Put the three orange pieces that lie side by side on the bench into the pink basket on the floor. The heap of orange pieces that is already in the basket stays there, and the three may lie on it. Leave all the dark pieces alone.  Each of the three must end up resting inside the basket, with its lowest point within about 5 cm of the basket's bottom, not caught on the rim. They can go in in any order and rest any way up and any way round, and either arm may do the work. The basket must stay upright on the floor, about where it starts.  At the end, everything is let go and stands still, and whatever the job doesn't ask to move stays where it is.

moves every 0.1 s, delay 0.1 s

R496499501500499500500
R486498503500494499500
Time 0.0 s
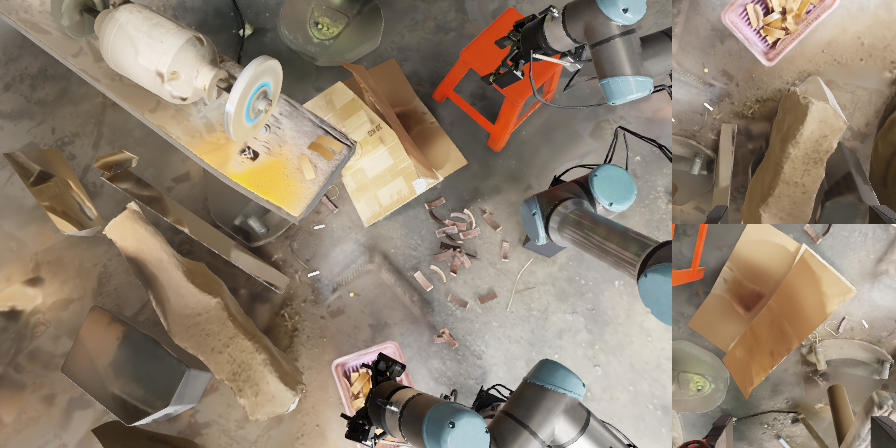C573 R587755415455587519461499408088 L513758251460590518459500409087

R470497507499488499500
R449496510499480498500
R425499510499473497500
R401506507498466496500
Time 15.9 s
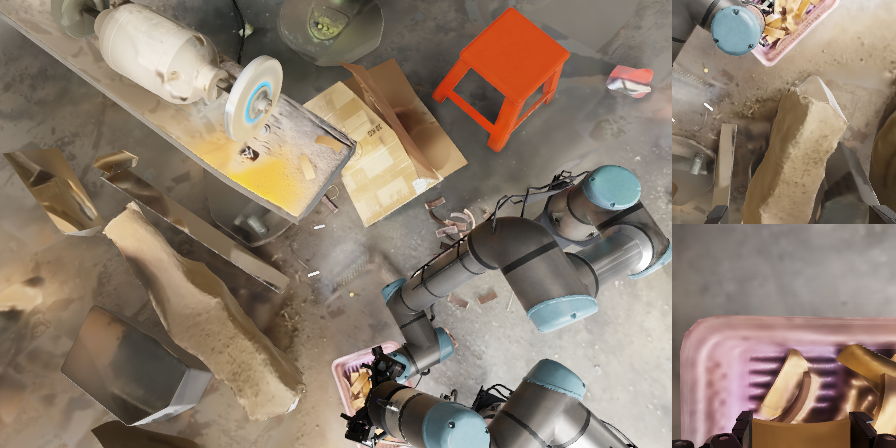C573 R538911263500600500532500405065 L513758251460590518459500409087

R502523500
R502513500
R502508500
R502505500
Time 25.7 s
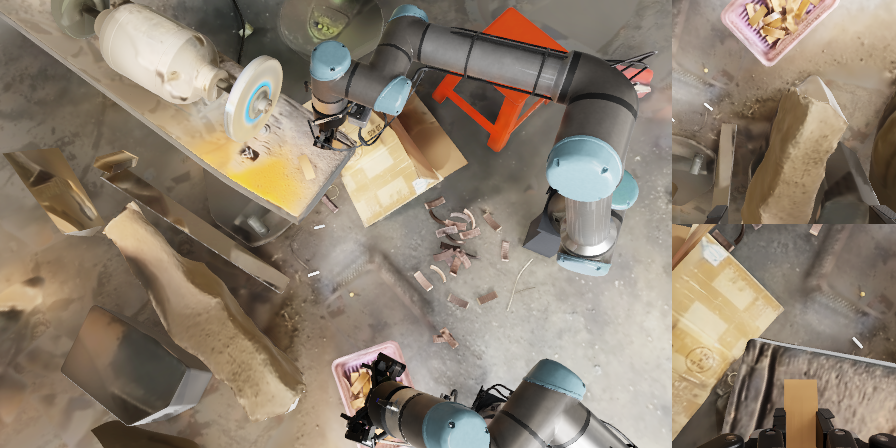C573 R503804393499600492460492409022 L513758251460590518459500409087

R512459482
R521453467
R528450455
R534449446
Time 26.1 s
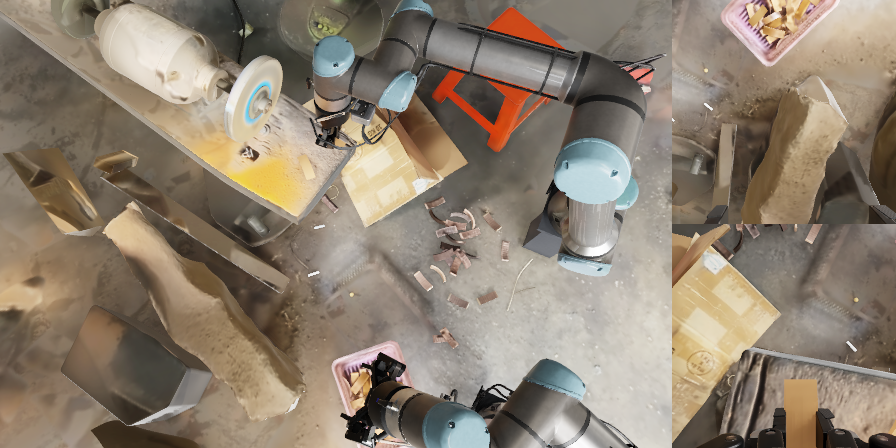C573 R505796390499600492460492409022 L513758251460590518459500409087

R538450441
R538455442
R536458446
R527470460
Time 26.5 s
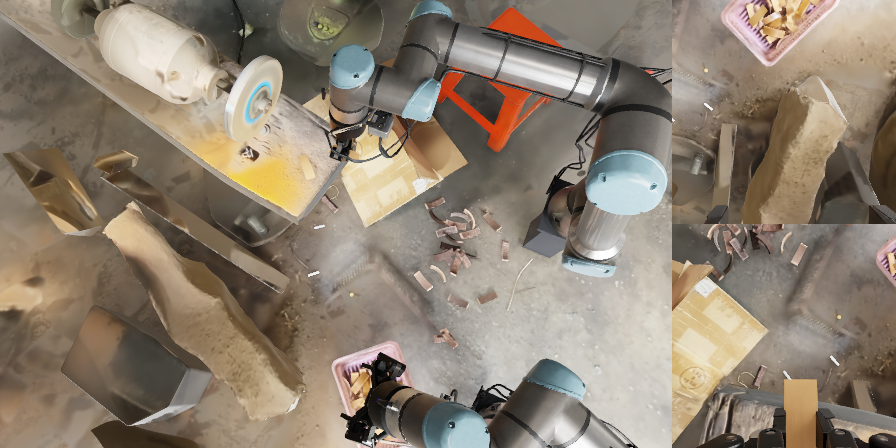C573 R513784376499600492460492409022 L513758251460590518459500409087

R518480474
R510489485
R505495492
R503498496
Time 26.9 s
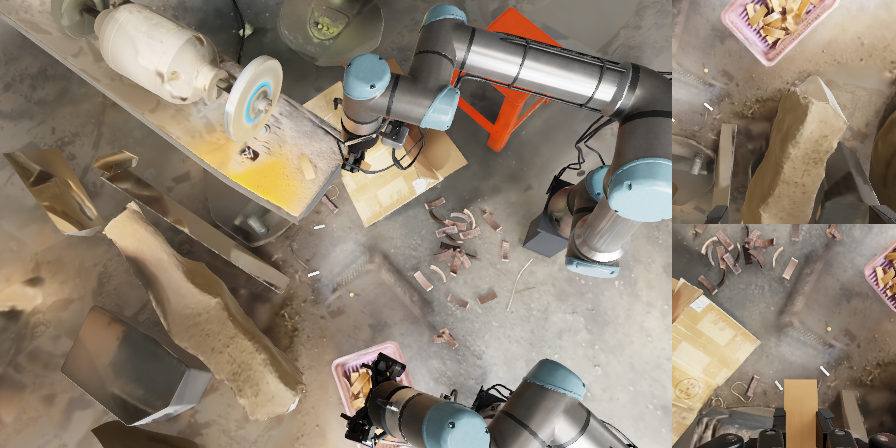C573 R518778369499600492460492409022 L513758251460590518459500409087

R502499498
hold
hold
hold
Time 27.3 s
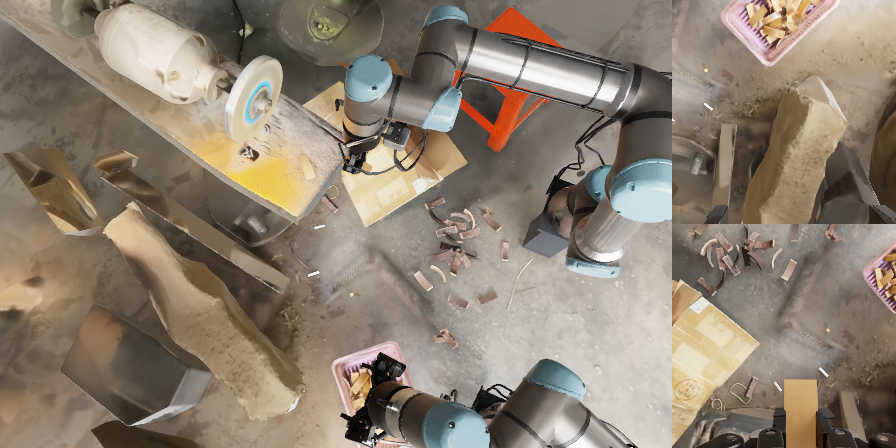C573 R519777368499600492460492409022 L513758251460590518459500409087

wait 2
R498502499
R493509494500502500490
R486519486500504499490
R478533476500507499490
R470547464500510498490
R464561452501512498490
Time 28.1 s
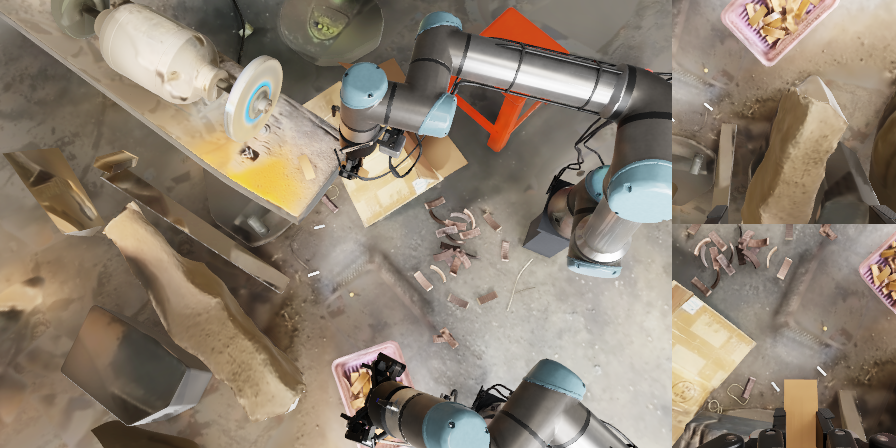C573 R516781365499600492457492410022 L513758251460590518459500409087

R460574439501515498490
R459587426502517497490
R460599414502519497490
R471580431502515498490
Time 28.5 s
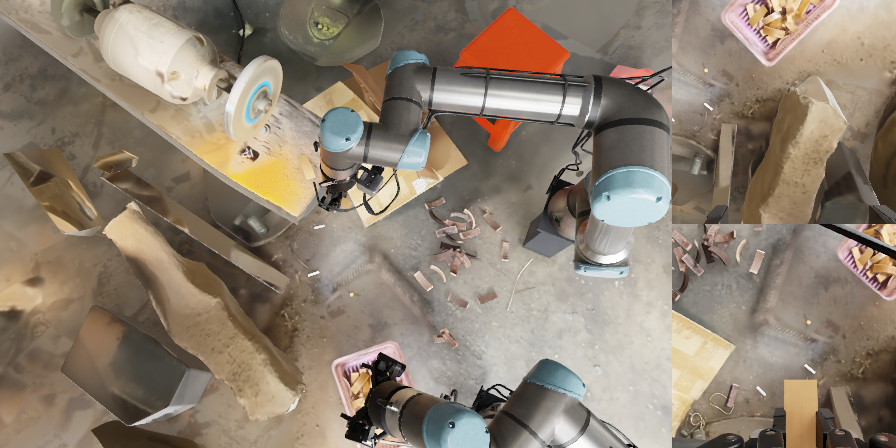C573 R507797351500600493447494415022 L513758251460590518459500409087

R476587423502517498490
R482595414502518498490
R487577430501514499490
R492589418502516499490
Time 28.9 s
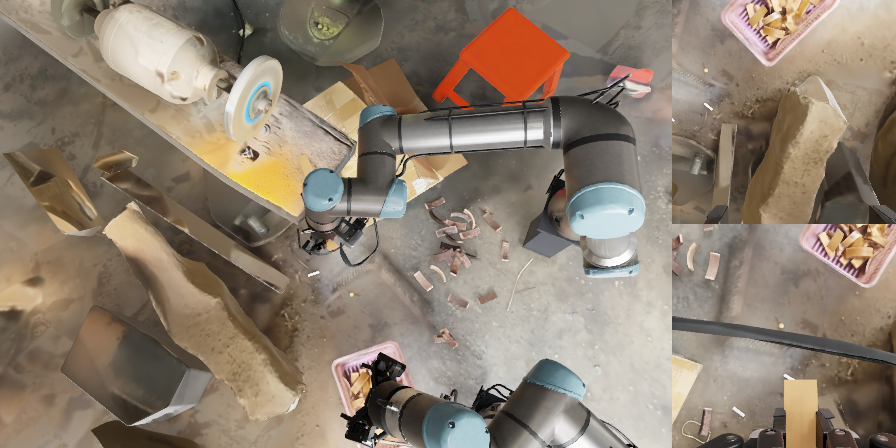C573 R500818333500600495435496424022 L513758251460590518459500409087

R499598410502518499490
R502580427502515499490
R509591417502517499490
R518599411502518499490
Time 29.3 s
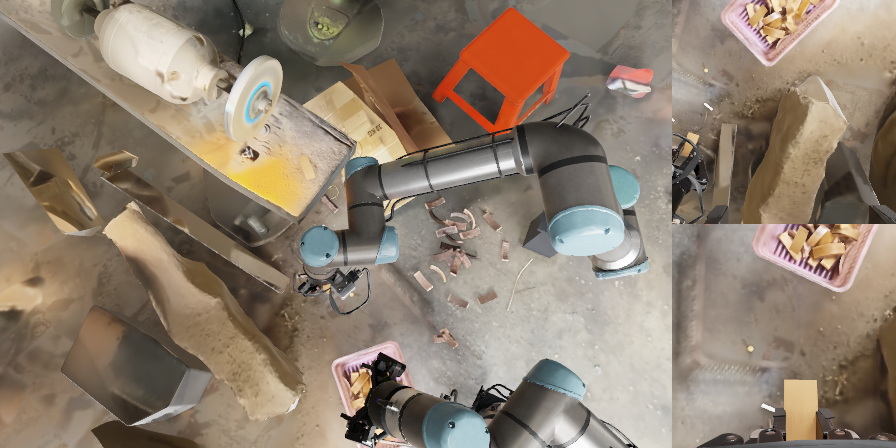C573 R498839313501600496426498433022 L513758251460590518459500409087

R516580428502514499490
R525589421502516499490
R532593419502517499490
R528574436501513500490
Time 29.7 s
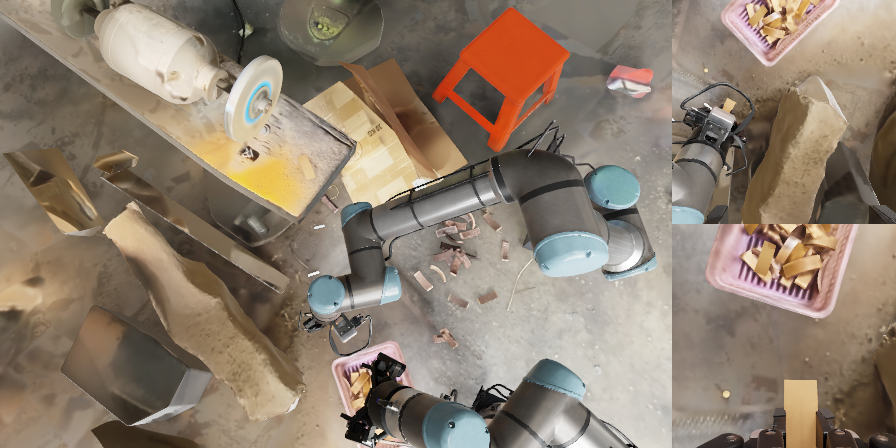C573 R502860294501600497417499444022 L513758251460590518459500409087

R535579433501514500490
R540580435502514500490
R546583434502515500490
R548581437502515500490
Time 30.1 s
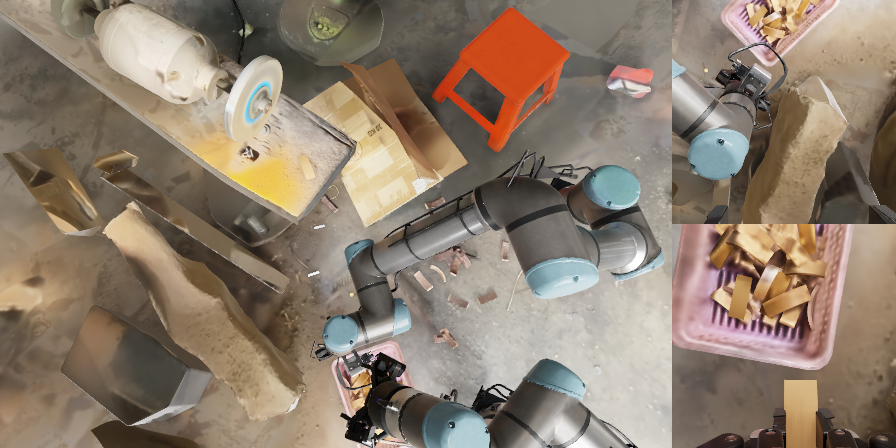C573 R510879277501600498411500454022 L513758251460590518459500409087

R547573445501514500490
R541561456501511500490
R531545469501508500490
R520530481501505500490
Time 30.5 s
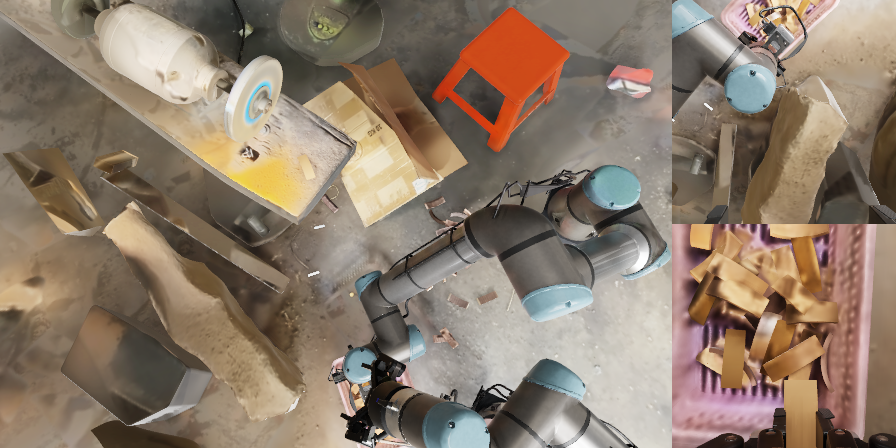C573 R520896263500600499406500465022 L513758251460590518459500409087

R512518489
R506510495
R503506498
R502503499
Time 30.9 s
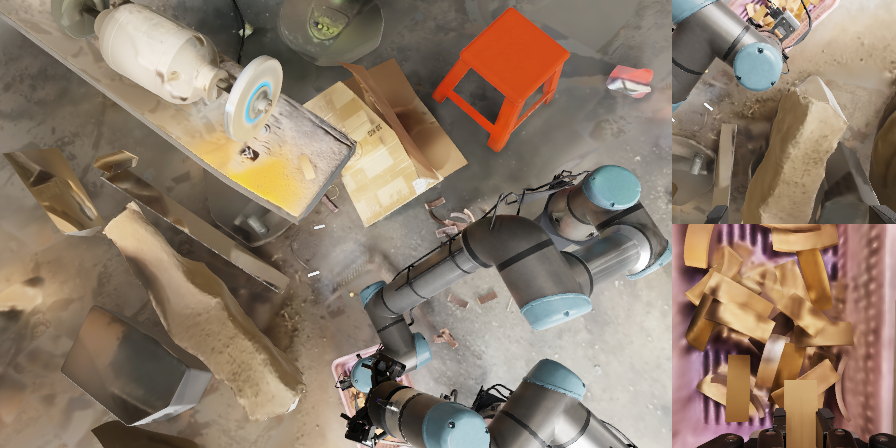C573 R524901259500600500405500468022 L513758251460590518459500409087

hold
hold
hold
R499499501
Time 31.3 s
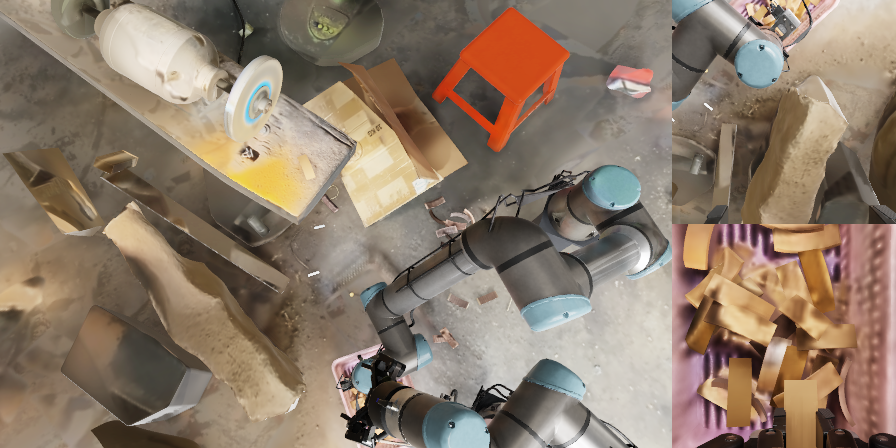C573 R525902259500600500405500468022 L513758251460590518459500409087

R499499501
R499499501
hold
hold
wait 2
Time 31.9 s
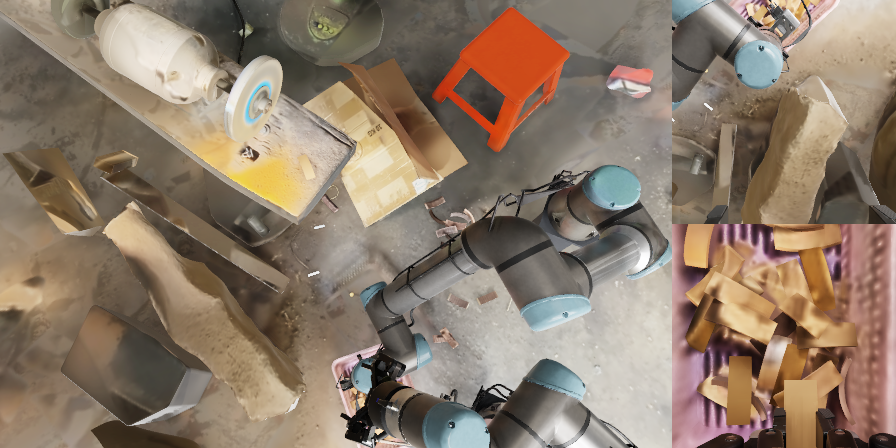C573 R525902259501600500405501468022 L513758251460590518459500409087

hold
R499511499
R499534499
R500547500
R500543500
R501532500
R501519500
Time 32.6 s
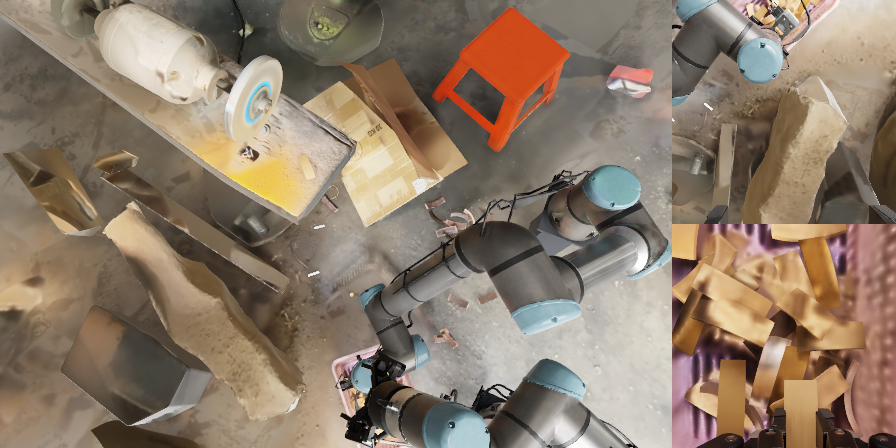C573 R524910259500600500405500468022 L513758251460590518459500409087

R500511500
R500507500
R500504500
R500503500
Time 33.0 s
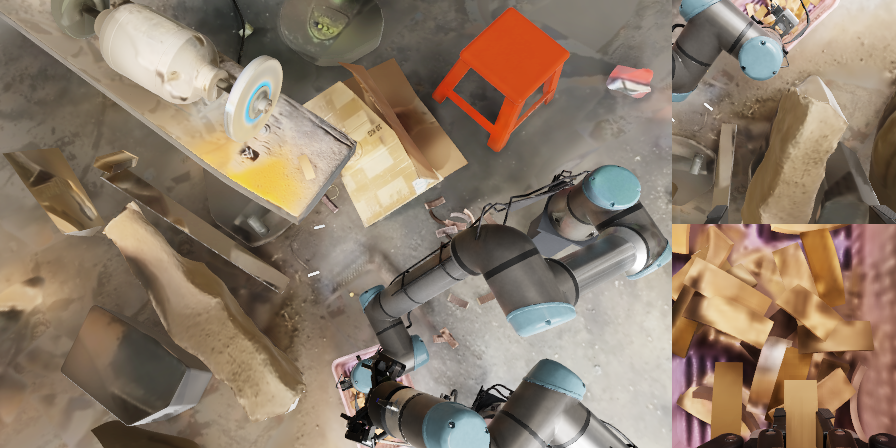C573 R525913259500600500405500468022 L513758251460590518459500409087

hold
hold
hold
hold
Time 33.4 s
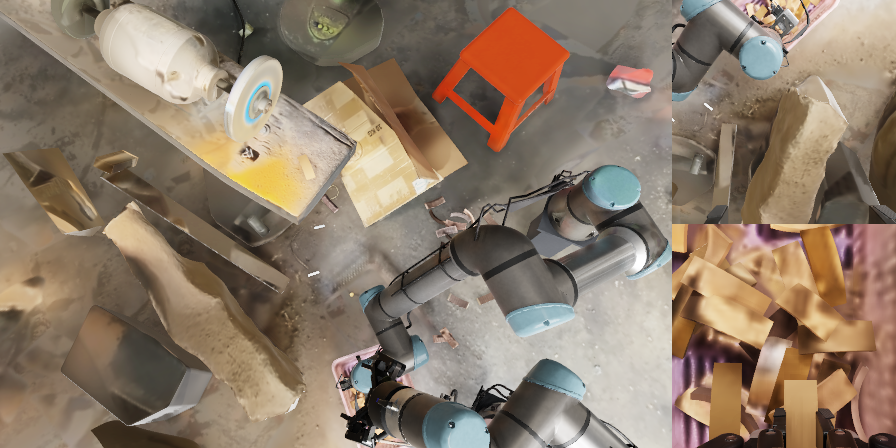C573 R525914259500600500405500468022 L513758251460590518459500409087

hold
R500499500500500500517
R500498500500500500517
R500497500500500500517
R500496500500500500517
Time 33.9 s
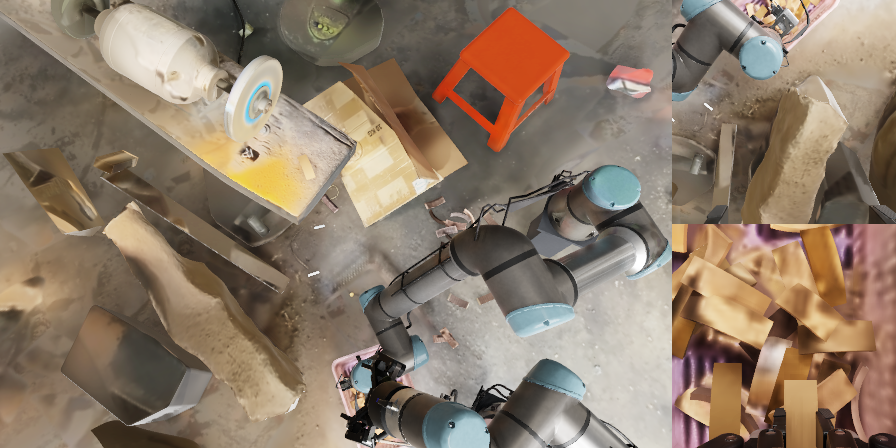C573 R525914259500600500405501468025 L513758251460590518459500409087

R500486500500500500511
R500477500
R500459502
R499443504
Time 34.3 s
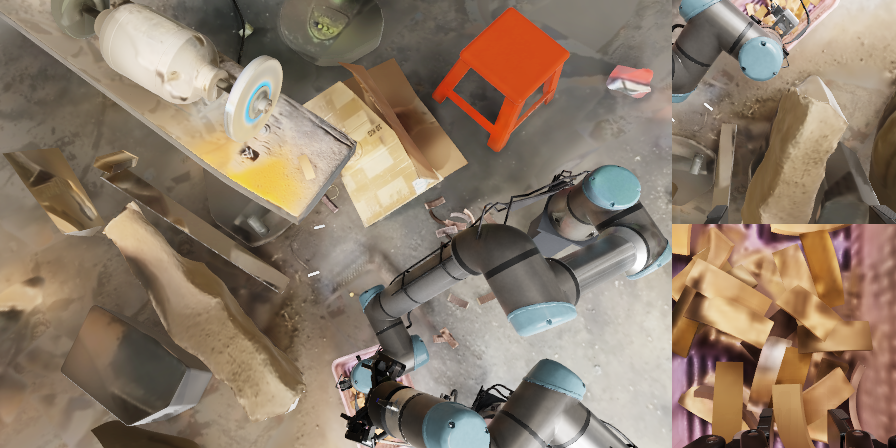C573 R525912259501600500405501468039 L513758251460590518459500409087

R497428512
R494418519
R492413529499499500500
R493432525
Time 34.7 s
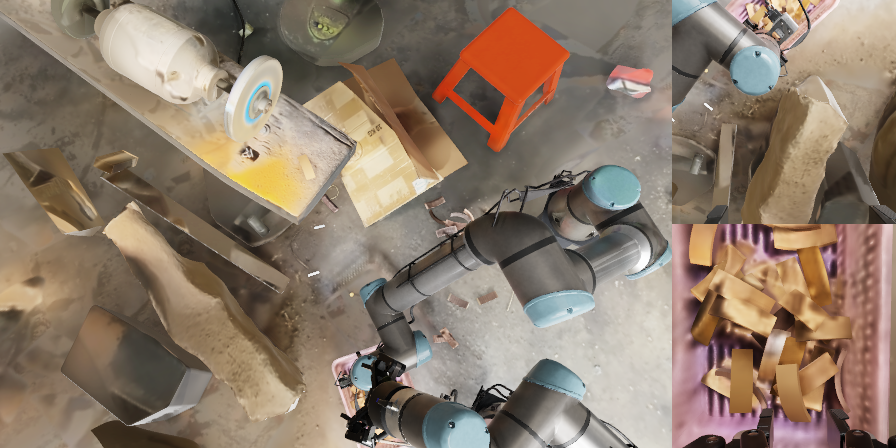C573 R524896262501600500405501468039 L513758251460590518459500409087

R492432530
R490433536
R488428544499500501500
R485424552498500501500
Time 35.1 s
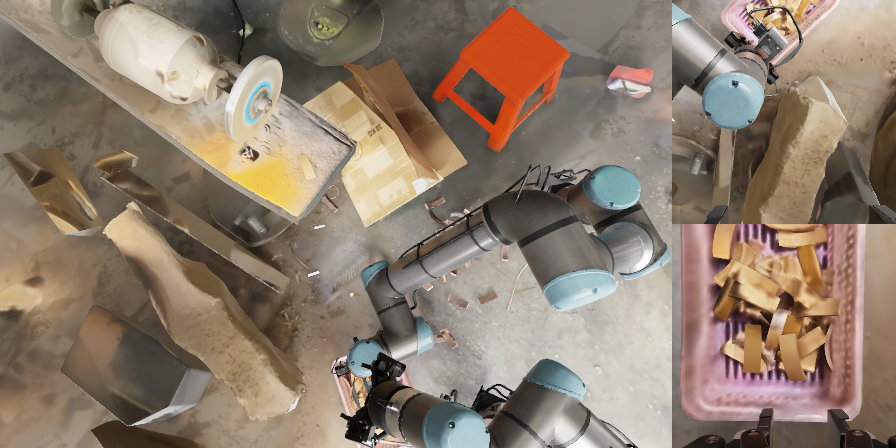C573 R522879269500600500405500467039 L513758251460590518459500409087

R488441542
R488441545
R487442549
R485437556499499500500
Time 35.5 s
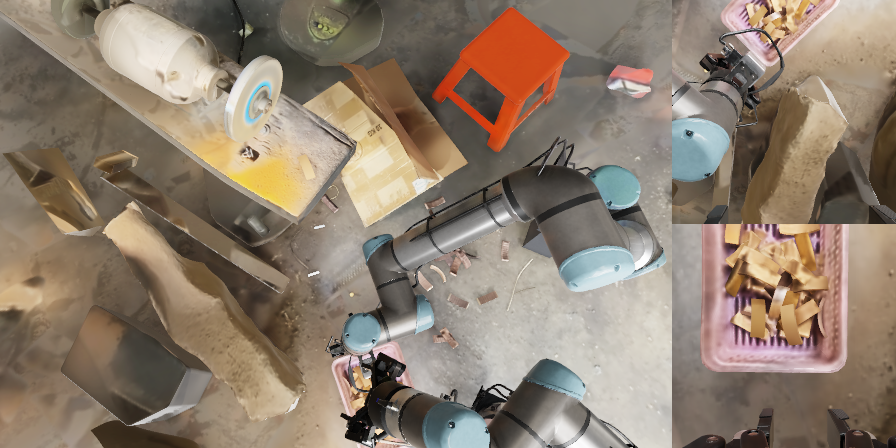C573 R518863280500600498405499467039 L513758251460590518459500409087

R482433562
R486448549
R485447551499499500500
R484446554498499501500
